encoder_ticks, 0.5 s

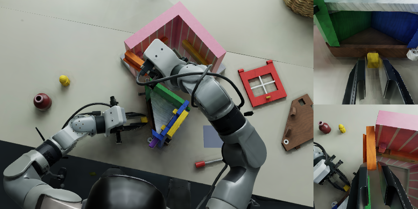R joints -83 -32 38 11 57 69 24, 354 44 186, 31 68 -66, 90 -43 -2, 13. L joints -18 51 -43 5 -38 -13 -36, 259 43 26, 36 -89 -27, -93 -37 0, 16. Camera 77 -32 936, 25 5 -97, 20 -98 0
1105,1686,2480,2175,2692,2836,2326,13,1843,2626,1554,2108,1618,1897,1641,16

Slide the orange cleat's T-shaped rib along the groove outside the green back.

1105,1686,2480,2175,2692,2836,2326,0,1917,2647,1549,2009,1638,1904,1743,0
